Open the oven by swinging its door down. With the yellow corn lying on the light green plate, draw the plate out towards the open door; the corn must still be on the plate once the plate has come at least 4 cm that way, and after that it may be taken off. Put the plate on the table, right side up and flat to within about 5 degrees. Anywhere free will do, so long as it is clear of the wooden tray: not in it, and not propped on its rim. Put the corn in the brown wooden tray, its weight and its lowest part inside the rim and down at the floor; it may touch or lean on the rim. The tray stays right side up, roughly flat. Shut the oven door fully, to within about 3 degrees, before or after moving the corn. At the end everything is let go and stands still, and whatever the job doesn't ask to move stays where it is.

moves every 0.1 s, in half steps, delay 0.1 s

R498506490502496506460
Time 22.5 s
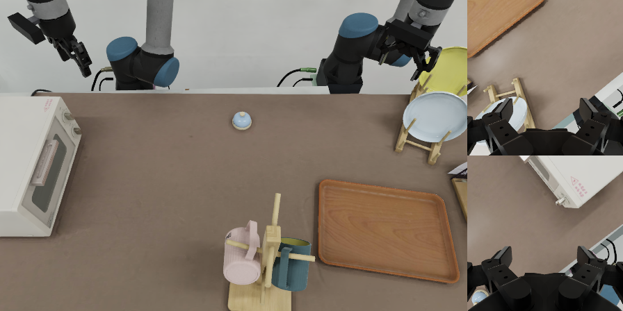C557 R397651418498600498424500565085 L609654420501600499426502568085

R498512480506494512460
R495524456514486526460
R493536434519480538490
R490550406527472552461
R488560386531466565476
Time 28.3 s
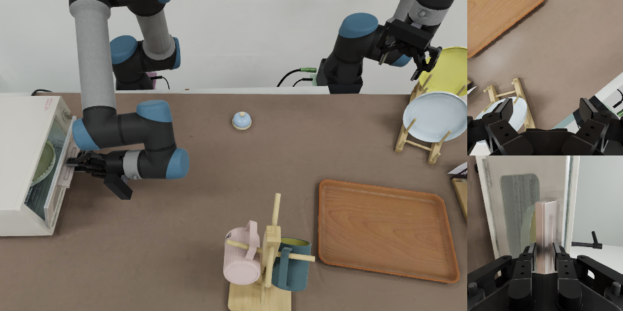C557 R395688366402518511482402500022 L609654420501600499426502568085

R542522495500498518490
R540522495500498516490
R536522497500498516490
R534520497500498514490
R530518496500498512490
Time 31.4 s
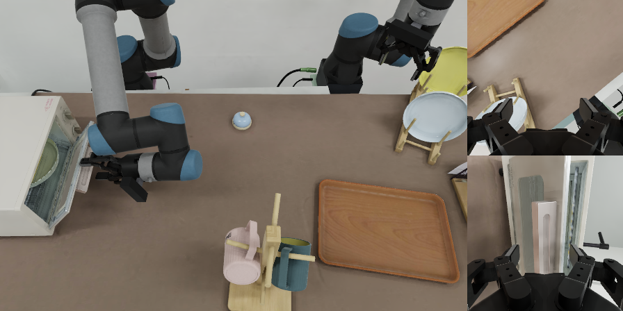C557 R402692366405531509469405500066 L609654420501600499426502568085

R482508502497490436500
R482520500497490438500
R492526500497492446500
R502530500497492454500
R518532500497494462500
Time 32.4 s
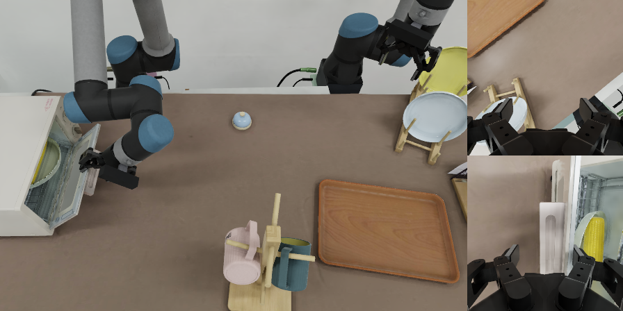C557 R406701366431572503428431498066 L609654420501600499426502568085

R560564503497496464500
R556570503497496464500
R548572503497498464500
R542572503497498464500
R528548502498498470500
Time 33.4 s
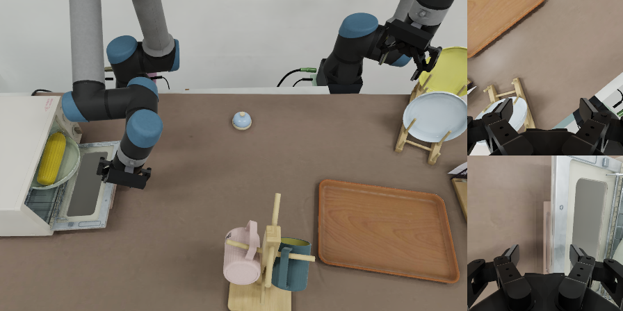C557 R416710367456590500410456498066 L609654420501600499426502568085

R410374505498500478462
R390386504498500480490
R398412504498500484472
R410434505498500488487
R438456505498500492500
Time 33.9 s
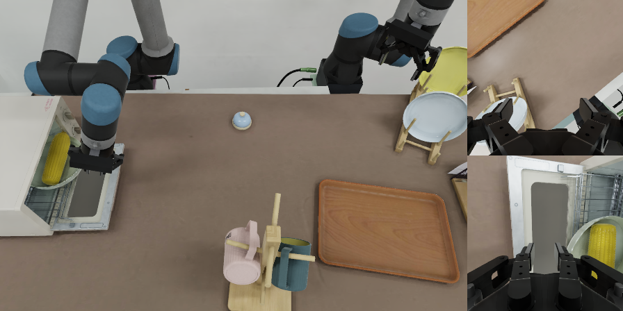C557 R403694367466594500406466498028 L609654420501600499426502568085

R460472503
R478482502
R488488502
R494492500
R496494500
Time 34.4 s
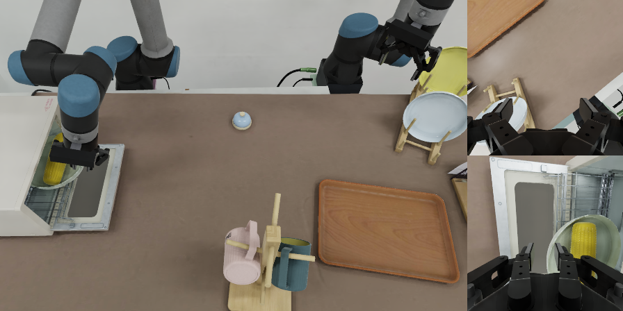C557 R398691367468595499405468498028 L609654420501600499426502568085

hold
hold
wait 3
R498510514
R494518530
R487532556
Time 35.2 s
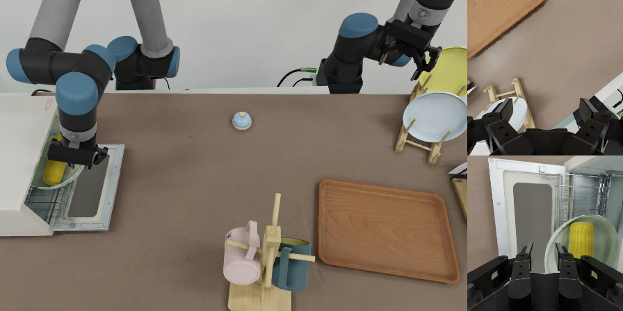C557 R397690368468595499405468498028 L609654420501600499426502568085

R479546580
R475556574
R475564562
R477564542
R480562526
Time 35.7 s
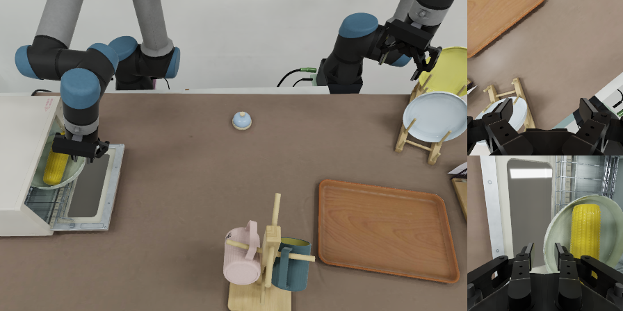C557 R394697377468595499405468498028 L609654420501600499426502568085

R484546514
R490532508
R494522506502500500472
R496516504502500500472
R498512504502500500472
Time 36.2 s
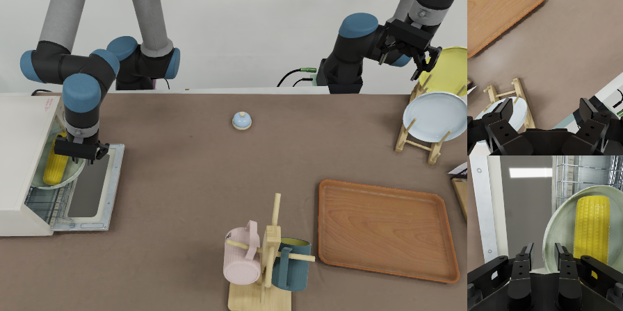C557 R392702379467595499405467498028 L609654420501600499426502568085

R498510504
R498508504502500500482
R500506502
R500504502
R500504502
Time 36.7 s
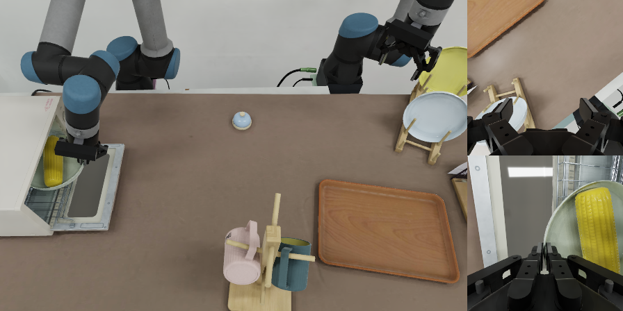C557 R392703379467595499405467498005 L609654420501600499426502568085

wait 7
R502490498
R502478494
R518468488
R534462483
R570466481
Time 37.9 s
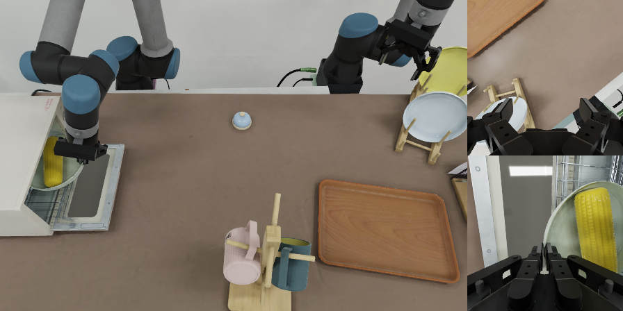C557 R393701378468595500405468498005 L609654420501600499426502568085

R600472480
R638478478
R666480477
R688484475
R702484475
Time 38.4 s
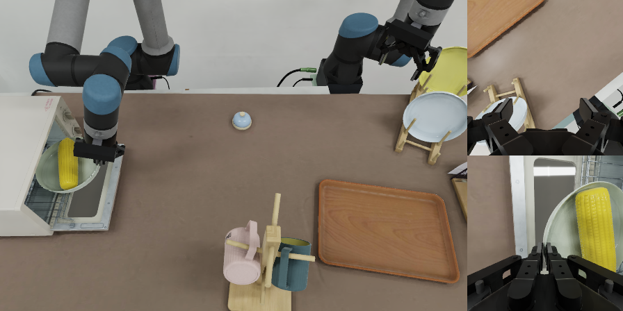C557 R411698375468595500405468498005 L609654420501600499426502568085

R710490475
R714494477
R716502480
R716508482
R718512482
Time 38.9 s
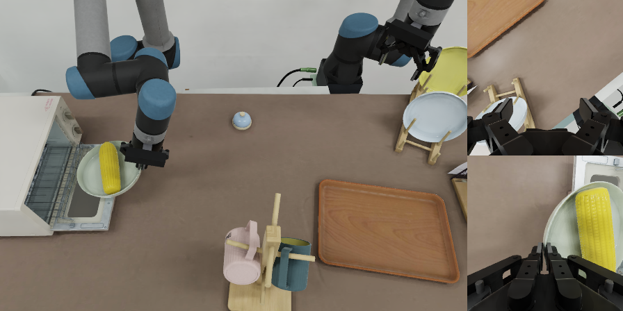C557 R442698372467594500406467498005 L609654420501600499426502568085

R718514484
R718516484
R718516484
R706522485
R692528487
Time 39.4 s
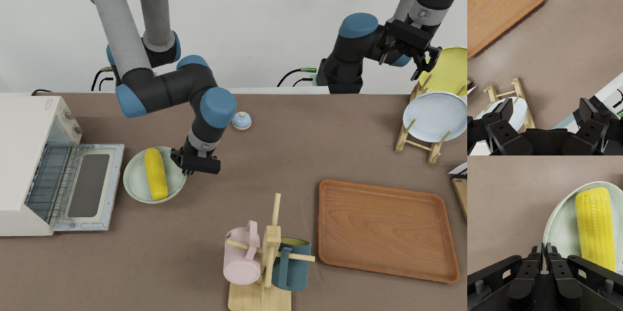C557 R474702369467594500406467498005 L609654420501600499426502568085

R660544491
R632560492
R600574494
R578586493
R558580495
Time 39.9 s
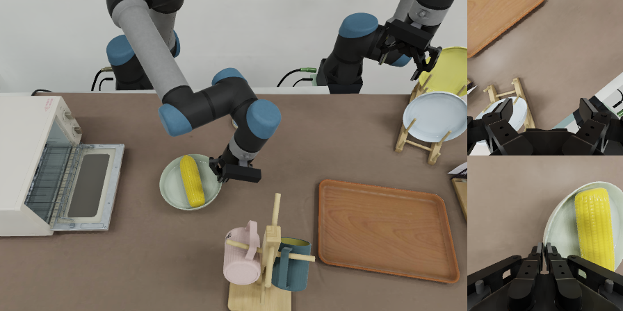C557 R494711368467594500406467498005 L609654420501600499426502568085

R544572495
R530558496
R520546498
R512532500
R508518502
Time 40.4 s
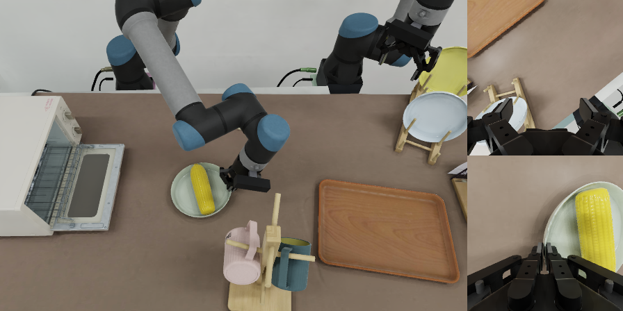C557 R499721367467594500406467498005 L609654420501600499426502568085

R506508502500500500524
R506502502500500500524
R506500502500500500524
R506500502500500500524
R506500502500500500516
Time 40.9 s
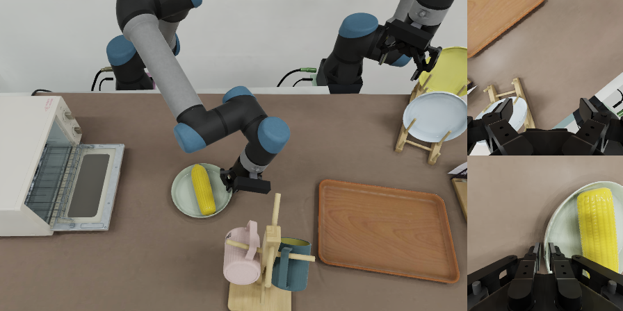C557 R499722367467594500406467498027 L609654420501600499426502568085

R504498502
R504496500
R502496500
R502496498
hold
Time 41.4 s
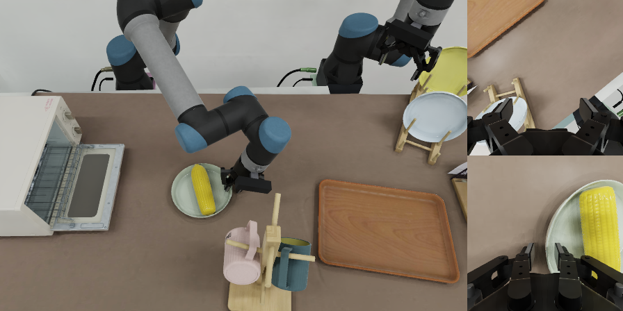C557 R500722367467594500406467498028 L609654420501600499426502568085

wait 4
R504486500
R508472500
R518434500
R526402500
R518376502
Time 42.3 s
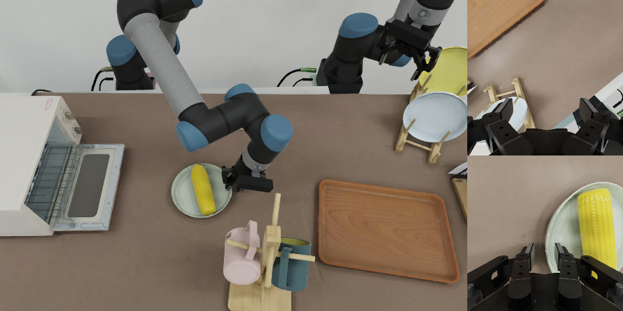C557 R501718367467594500406467498028 L609654420501600499426502568085

R508358504
R474378514498500508540
R442402523498500514540
R391438538498500524540
R349464550497500532540
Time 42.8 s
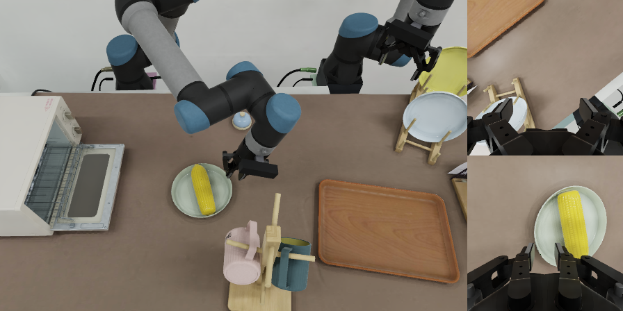C557 R498701369464593500407464498038 L609654420501600499426502568085

R311484559499500540540
R285496569499500546532
R271502572499500548517
R263504576499500550517
R259510576499500552511
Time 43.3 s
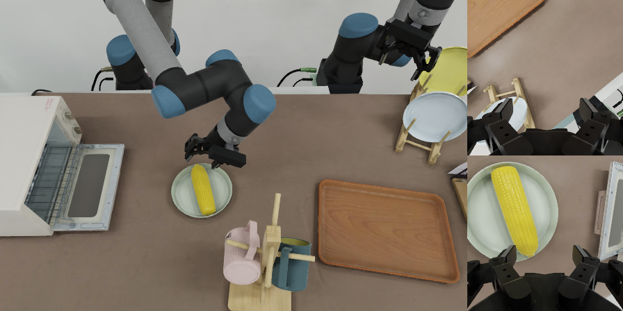C557 R469699378444583499417444498082 L609654420501600499426502568085

R259514576499500554500
R267532568499500556500
R275548562499498560500
R295564551499498560500
R311576541499498560500
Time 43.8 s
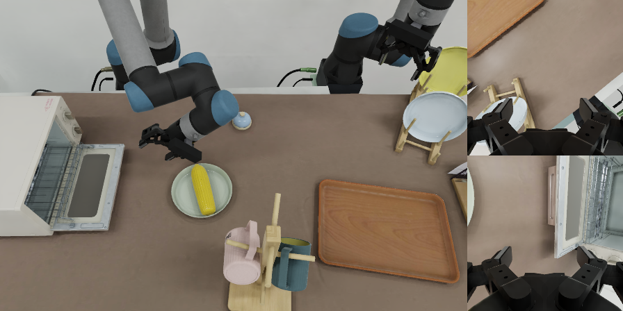C557 R434704388423564499437423498085 L609654420501600499426502568085

R341566531499500550500
R366556522499500538500
R386538514500500526500
R400526510500500516500
R418510507500500508500 L486506494500496500490
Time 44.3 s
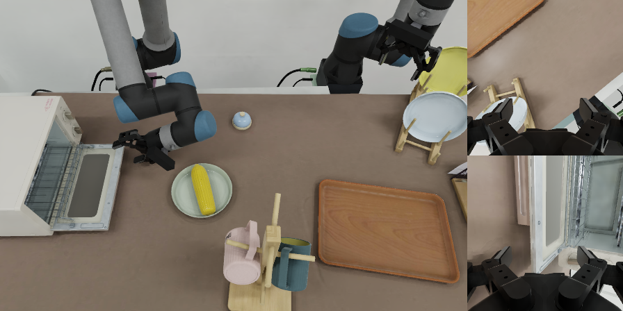C557 R413712391411546498454411499085 L609654420501600499426502568085

R432498505 L472510488500494500490
R452484503 L436522473500486500490
R470472504 L405534460500478500490
R478454504 L363550444500468500500
R484438504 L331562431500460500500
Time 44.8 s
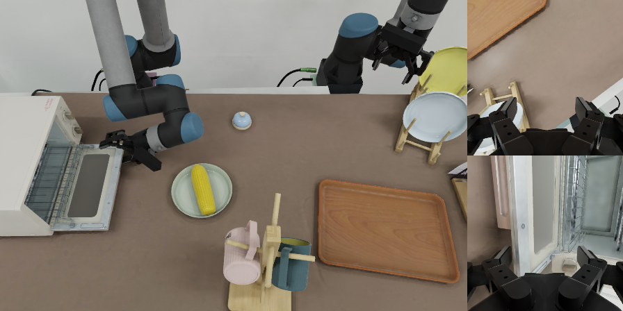C557 R405711391410544498456410499085 L600656416501600499422502563075

R482424502 L307572421500456500500
R478412502 L291576417500452500500
R472408500 L283578412500450502500
R466404499 L279580412500450502500
R458406499 L277580410500450502500
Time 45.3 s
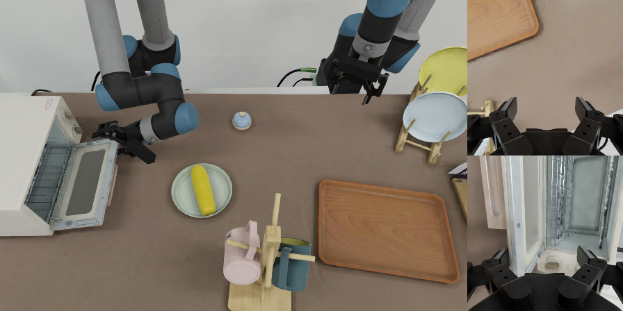C557 R402700391410544499456410499085 L571667404502600499409502542075

R452408499 L275580410500450502500
R444412499 L273580410500450502500
R438416499 L273580410500448502500
R430422499 L273580410500448502500
R426428499 L273582410500448502500
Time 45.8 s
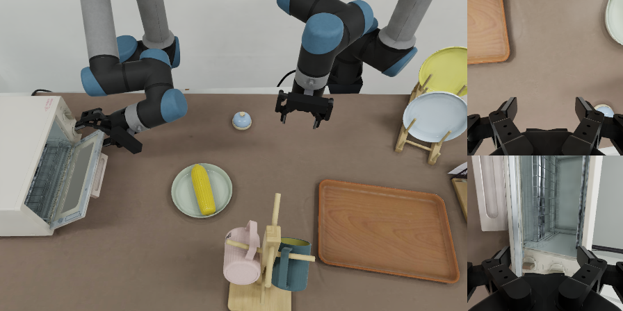C557 R394687391410544499456410498085 L538679390501600499401501517075

R420436499 L273582408500448502500
R416442501 L275582408500450502500
R426446505500500498500 L275582410500450500500
R438446509500500496500 L277582410500450500500
R470436518500500488500 L295576419500454500500
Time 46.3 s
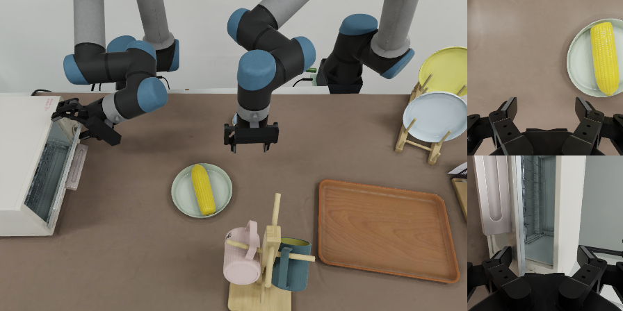C557 R383678391411545498455411499085 L504691376501600500401501490075

R500426524500500480500 L315570427500458500500
R518426526500500476500 L353556444500466502500
R528430526500500476500 L387544456500474502500
R522448520500500482500 L424530473502484500500
R516466514500500488500 L454520483502490500500
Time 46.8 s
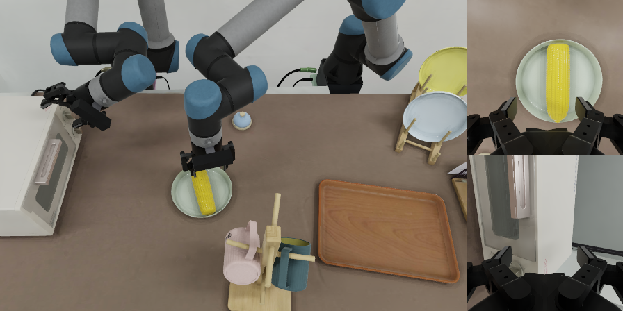C557 R384668394416554499446416498085 L481699367500600499404500471075

R510480508 L474512492
R506488504 L486508498
R502492502 L492504500
R502494502 L496504500
R500496502 L498502502
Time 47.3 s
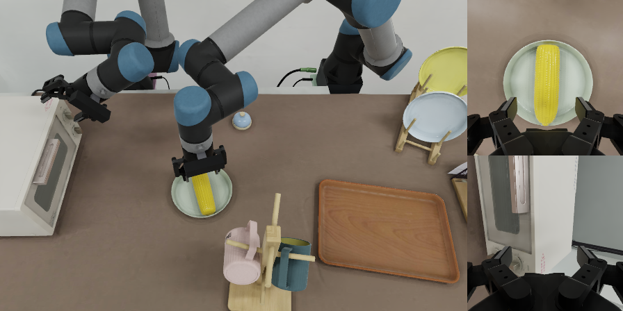C557 R385666395417556499444417498085 L478700365500600500405500469075

hold
hold
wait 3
L500512502
L500524504
L498550510500504500500
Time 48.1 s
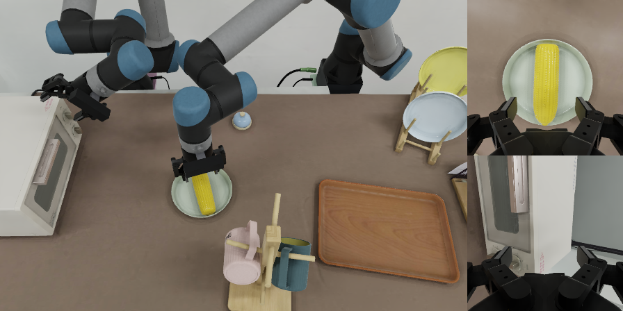C557 R385665395417556498444417499085 L478701366500600500405500469075

L496574516500506500500
L496588516500506500500
L496594514500506500500
L498592510
L500588508
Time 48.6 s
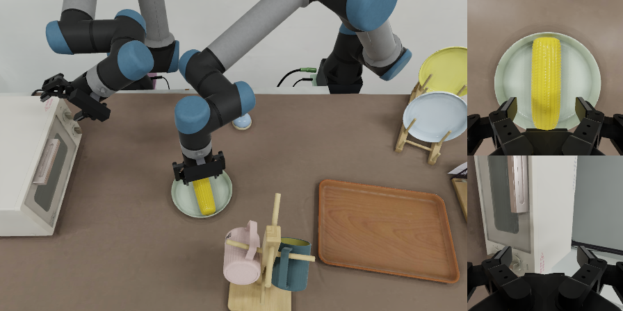C557 R385665395417556498444417499085 L477712368500600500404500472075

L500576504
L500566502
L500548502
L500532502
L502518500500500500460
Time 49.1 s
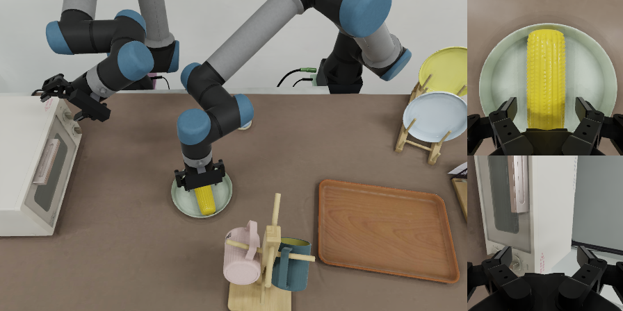C557 R385665395417556499444417498085 L477722368500600500404500472075

L502508500500500500460
L502504500500500500460
L502502500500500500460
L502502500500500500460
L502502500500500500460
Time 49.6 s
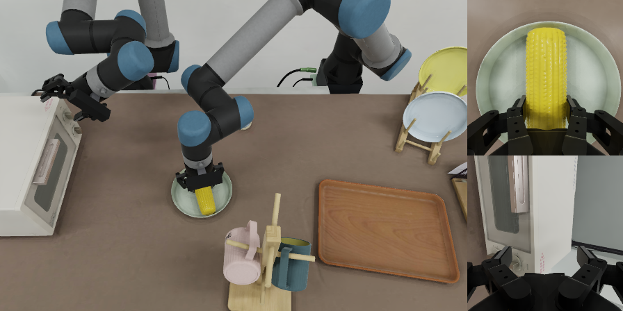C557 R385665395417556499444417498085 L477723368500600500404500472044

L502500500500500500460
L502500500500500500460
L502484500500500500460
L502468500
L506428502
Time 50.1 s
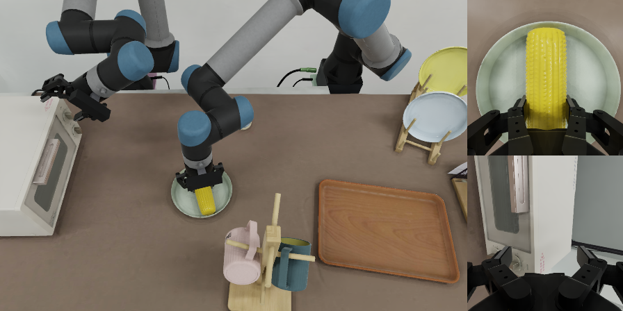C557 R385665395417556499444417498085 L477722368500600500404500472044

L508390500
L536372499
L562366499
L614392498
L660420497
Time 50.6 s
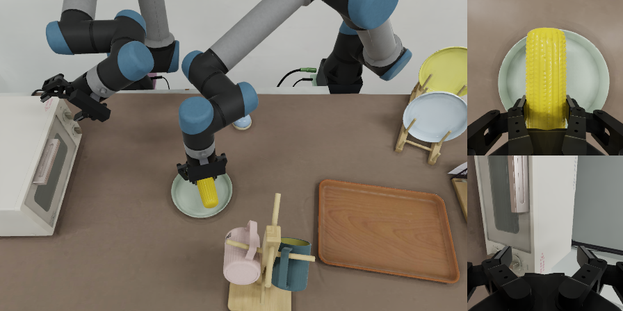C557 R385665395417556499444417498085 L482708369500600500404501472044

L700450497
L726468498
L740480494
L748488490
L750492478
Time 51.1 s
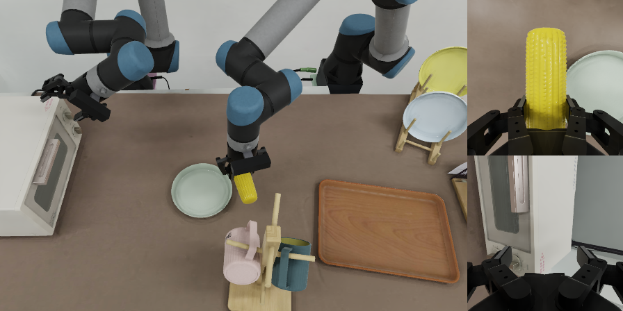C557 R385665395417556499444417498085 L513702368500600501404501472044

L751494468
L749496452
L747498440
L743498426
L739500414
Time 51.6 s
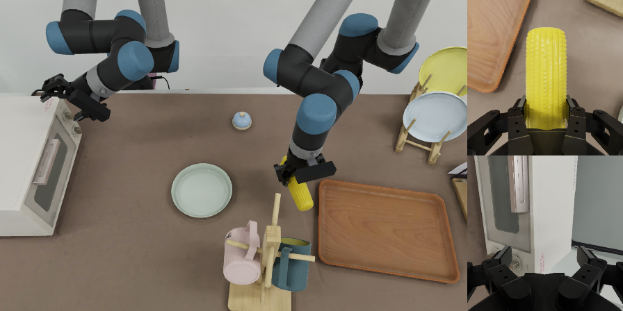C557 R385665395417556499444417498085 L550703361500600501404500472044

L734500406
L730502400
L706510407
L683518415
L639550434
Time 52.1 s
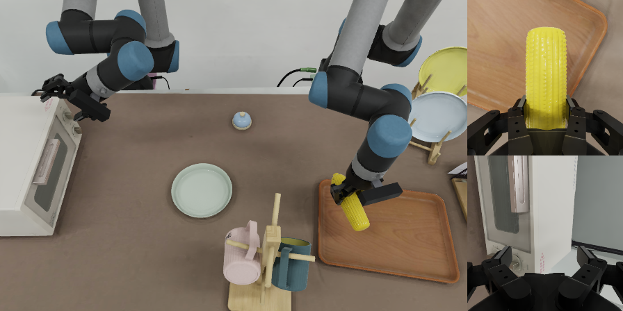C557 R385665395417556499444417498085 L583704348500600500404500472044

L601580452
L563594469
L536600481
L520586490
L512572496
